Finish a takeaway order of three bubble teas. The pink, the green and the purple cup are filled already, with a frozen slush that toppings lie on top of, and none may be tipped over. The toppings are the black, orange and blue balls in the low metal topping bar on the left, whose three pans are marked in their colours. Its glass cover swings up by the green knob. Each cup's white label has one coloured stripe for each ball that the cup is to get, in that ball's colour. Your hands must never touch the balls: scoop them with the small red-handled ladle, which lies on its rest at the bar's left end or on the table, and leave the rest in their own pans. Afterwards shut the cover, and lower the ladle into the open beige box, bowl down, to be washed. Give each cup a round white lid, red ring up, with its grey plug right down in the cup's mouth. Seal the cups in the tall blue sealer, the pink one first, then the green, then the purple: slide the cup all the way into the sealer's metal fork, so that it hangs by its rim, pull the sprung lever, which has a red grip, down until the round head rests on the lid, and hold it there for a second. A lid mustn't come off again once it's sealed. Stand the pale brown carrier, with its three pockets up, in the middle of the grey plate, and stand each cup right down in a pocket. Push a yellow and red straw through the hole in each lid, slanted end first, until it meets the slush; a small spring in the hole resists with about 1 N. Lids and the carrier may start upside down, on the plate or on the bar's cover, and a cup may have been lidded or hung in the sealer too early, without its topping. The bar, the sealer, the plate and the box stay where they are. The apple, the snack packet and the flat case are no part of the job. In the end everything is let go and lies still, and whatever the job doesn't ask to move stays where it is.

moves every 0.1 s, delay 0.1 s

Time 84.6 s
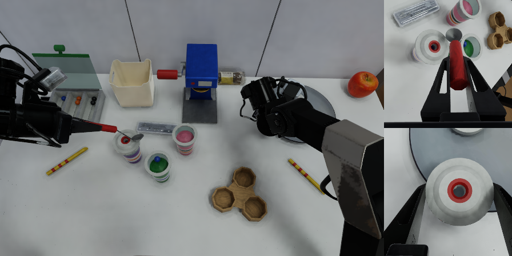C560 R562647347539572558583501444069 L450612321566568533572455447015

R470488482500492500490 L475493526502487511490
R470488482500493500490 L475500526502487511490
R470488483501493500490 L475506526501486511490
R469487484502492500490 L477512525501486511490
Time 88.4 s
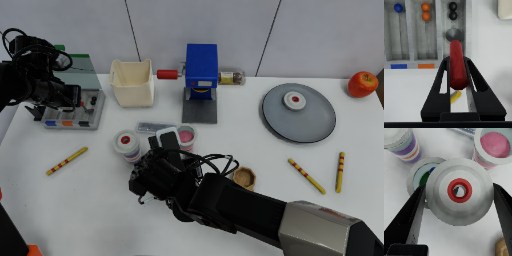C560 R488635309477569568595501531069 L422635352501588548600501496015

R493501500
R493500500
R493500500
R492500500
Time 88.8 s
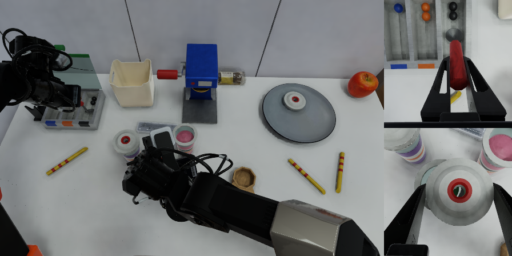C560 R486635309476569568595501532069 L422635352501588548600501496015

R492500500
R493500500
R493500500
R493500500
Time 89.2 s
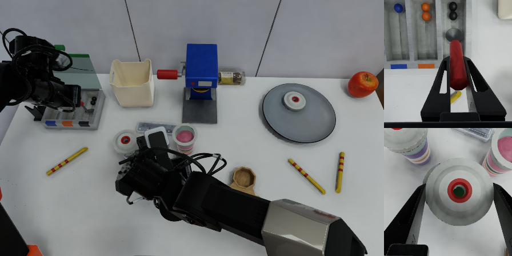C560 R483635310476569568595501532069 L422635352501588548600501496015

R493501500
R495503500
R496505500
R498506499
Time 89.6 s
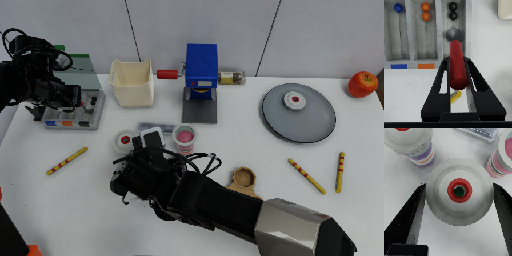C560 R481636310476569568595501532069 L422635352501588548600501496015

R499508499
R500508499
R500508500
R500507500
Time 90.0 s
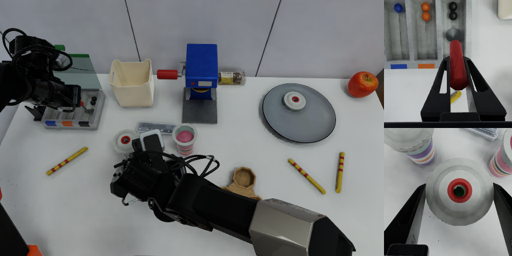C560 R481638310476569568595502532069 L422635352501588548600501496015

R500507499
R501507499
R500507499
R501505499
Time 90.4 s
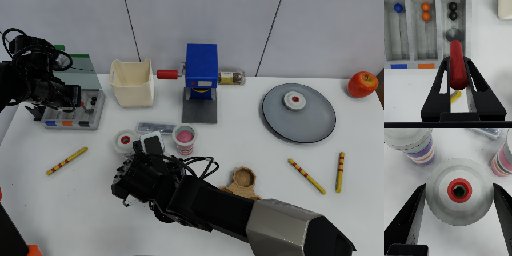C560 R480640310476568569595502532069 L422635352501588548600501496015

R500500500
R500500500500500500490
hold
hold
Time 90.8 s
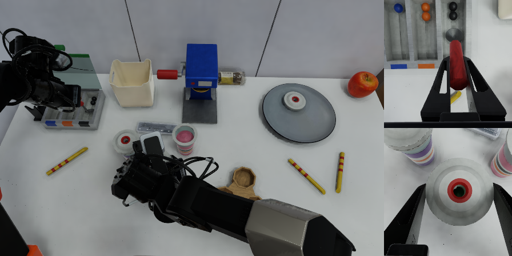C560 R480640310476568569595502532069 L422635352501588548600501496015

hold
hold
R501501500500500500519 L499500504
R501501500500500500519 L497501508
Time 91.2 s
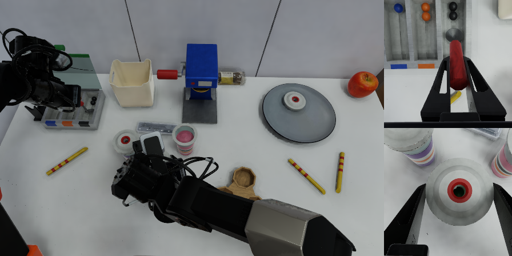C560 R480640310475568569595502532071 L422635352501588548600501496015

R501501500500500500515 L498502511
L498502511
R500485500 L499502509
R499470500 L499502508
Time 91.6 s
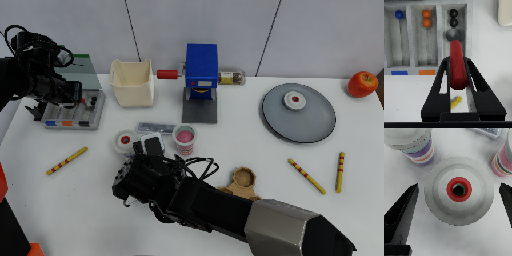C560 R481640310477569568595501532086 L422635356501588548600501497015

R497468501 L499501506
R509483508 L499501507
R524497514500501500500 L499502508
R535503519499503498500 L500504501507500500490
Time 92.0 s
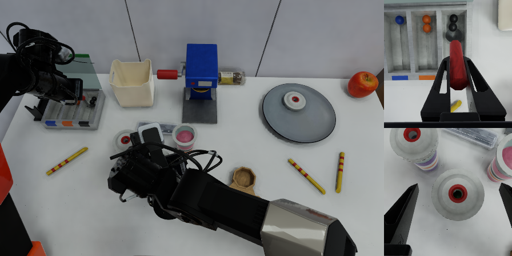C560 R482632311475568569594502533086 L422635358501588548600501497015

R536500520500503500500 L500505491513500500490
R535500519 L501505481516501500490
R536501518499502500500 L501506479517501500490
R537502518499503499500 L501506479518500500490
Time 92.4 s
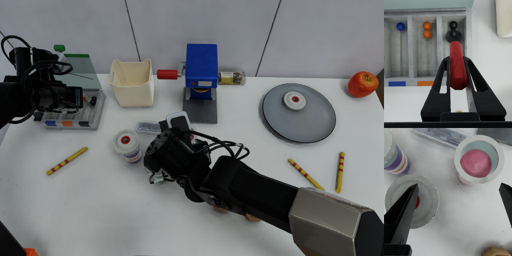C560 R497633319477569568595502530086 L421637355502575566600501497015

R536501519500503500500 L501506479518500500490
R535501518 L501501480518500500490
R536501518500503500500 L501496481518500500490
R534501517500503500500 L501479486513500500490
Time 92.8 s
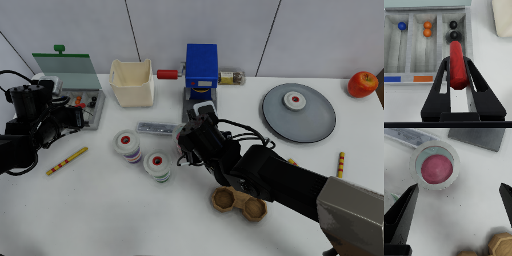C560 R508634325479570569596501528086 L421640349502560580600501497015

R531501516 L500464491508500500490
R523501512500502500500 L500460498507500500490
R525500513 L500472501506500501490
R529501515500502500500 L500487500503500501490
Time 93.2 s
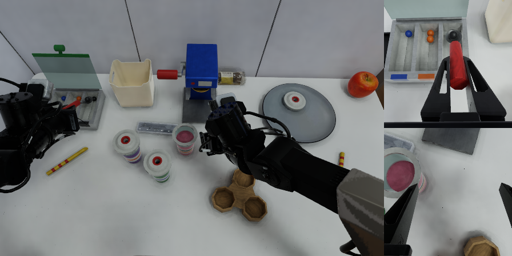C560 R520635330480570569596501527086 L421630346502552586600501497015

R536501518500503500500 L500494500
R536502518500503500500 L501496501
R536503518 L501495501
R535504518500503500500 L501495501
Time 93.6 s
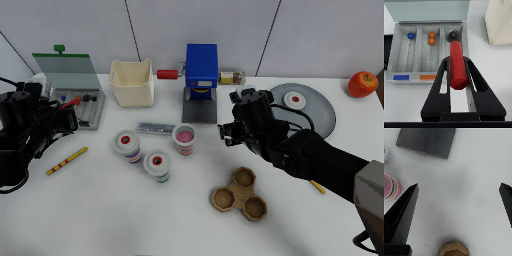C560 R533636337482570569597501525086 L421630346502552585600501497015

R536504517499503499500 L500496501
R535505517 L500497501
R535506518500503500500
R535507518500503500500
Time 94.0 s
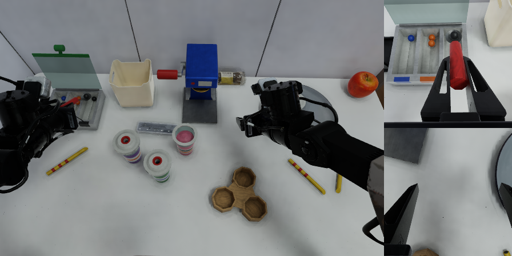C560 R546637343484570569597501522086 L422629346502551586600501497015

R535508518
R536509518499503500500
R536508518499504500500
R535507518500503499500
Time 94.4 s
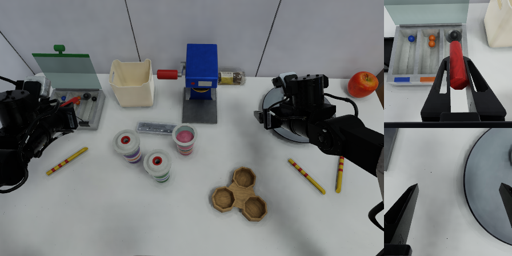C560 R559640349486571568598501520086 L422629346502551586600502497015

R534506519
R534506519500503500500
R535506519500503500500
R533506518
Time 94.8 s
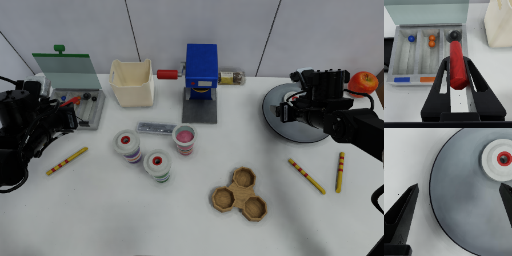C560 R572643356487571569598500518086 L422629346502551586600502497015

R522504511
R519503510500502500500
R518502511
R519503511500502500500
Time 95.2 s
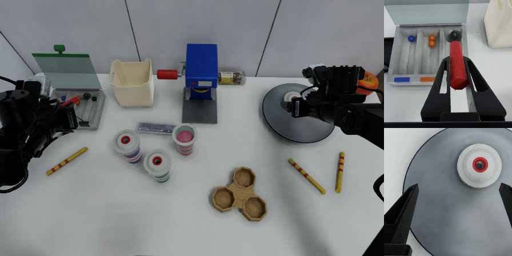C560 R580644361488571569599500517086 L422629346502551586600502497015

R517504508
R510505507
R507505507
R505506506
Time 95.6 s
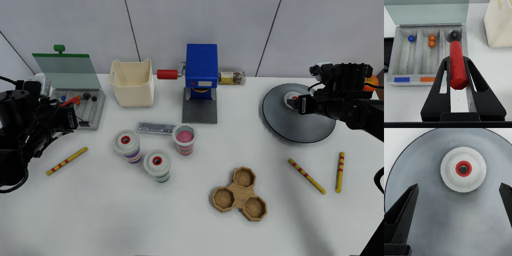C560 R584646363489572569599500516086 L422629346502551586600502497015

R506505506
R506504506
R505504507
R505503506
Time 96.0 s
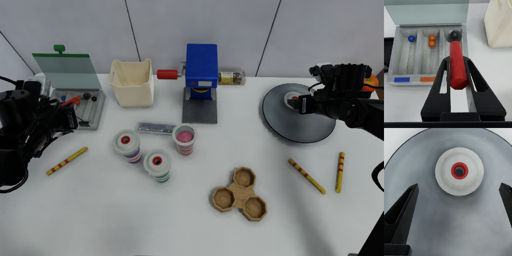C560 R586648365489572568599500516086 L422629346502551586600502497015

R503501504
R502499502
R502499501
R502499501
R501499501
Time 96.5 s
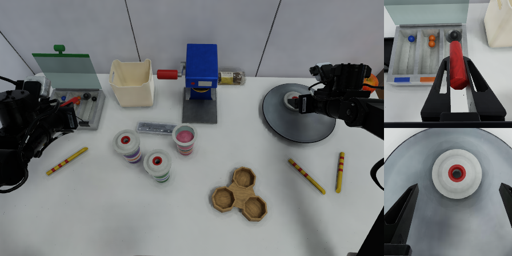C560 R586649365489572569599500516086 L422629346502551586600502497015

hold
hold
L511496495500506500490
L521491491500511500490
L527486488501514499490
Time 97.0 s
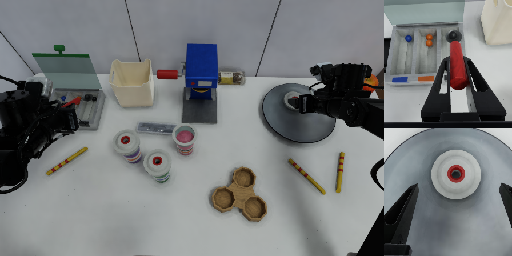C560 R586649365489572569599500516086 L425629344508552585599502490015

L529483487501514499490
L529483487501514500490
L530483487501515500490
L529484487501515499490
